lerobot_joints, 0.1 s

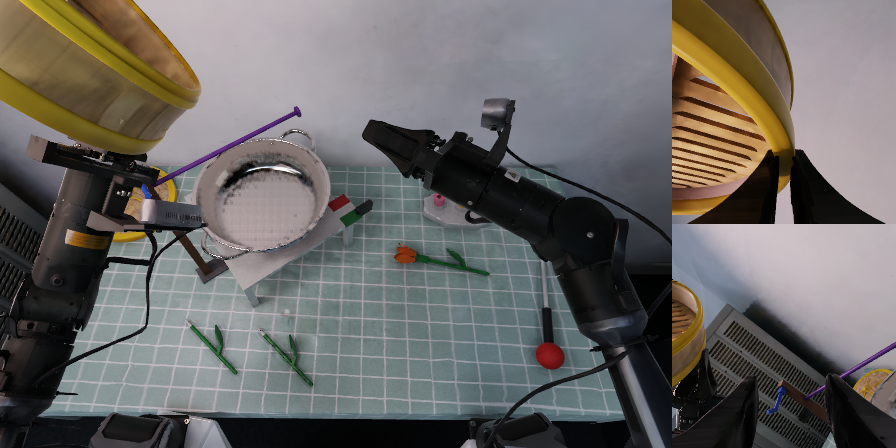R joints 15 69 -76 81 42 -26, 302 -65 502, 55 84 2, 55 -34 -76, 34. L joints -6 54 -56 29 -28 53, 291 199 564, 80 -33 50, 45 -21 -87, 6. Camera -17 -15 849, 50 1 -87, 1 -100 0
{"right_j1.pos": 15.5, "right_j2.pos": 69.3, "right_j3.pos": -76.2, "right_j4.pos": 80.6, "right_j5.pos": 42.0, "right_j6.pos": -26.4, "right_grip.pos": 34, "left_j1.pos": -6.3, "left_j2.pos": 54.2, "left_j3.pos": -55.9, "left_j4.pos": 28.8, "left_j5.pos": -27.6, "left_j6.pos": 53.0, "left_grip.pos": 6}

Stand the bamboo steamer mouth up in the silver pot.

{"right_j1.pos": 15.5, "right_j2.pos": 69.3, "right_j3.pos": -76.2, "right_j4.pos": 80.7, "right_j5.pos": 42.0, "right_j6.pos": -26.6, "right_grip.pos": 34, "left_j1.pos": -10.7, "left_j2.pos": 55.7, "left_j3.pos": -54.2, "left_j4.pos": 27.0, "left_j5.pos": -31.6, "left_j6.pos": 52.8, "left_grip.pos": 0}
